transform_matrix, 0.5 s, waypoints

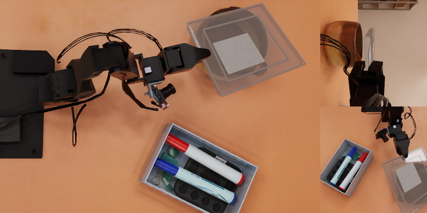R 168 32 97, 98 18 -1, 1 2 100, 12. Camera -23 -113 704, 21 12 -97, 98 -5 20
matrix: -0.183 0.006 0.983 0.168 0.983 0.016 0.183 0.032 -0.015 1.000 -0.009 0.097; gripper: 0.012

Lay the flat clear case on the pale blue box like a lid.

matrix: 0.464 -0.010 0.886 0.132 0.886 0.022 -0.463 -0.074 -0.015 1.000 0.019 0.097; gripper: 0.000
